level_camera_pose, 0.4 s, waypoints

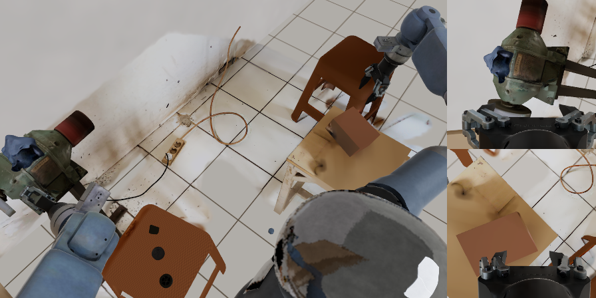R 495 890 792, -18 98 0, -9 -2 100, 70. L -439 753 335, -67 55 50, 56 82 -15, 103. Camera 1594, 0 84 54, 100 0 0
R624723448482598500491498600070 L390688334433555550556582485103

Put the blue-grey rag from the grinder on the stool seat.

R632724450490600499489500599069 L387685338433558546546582465103
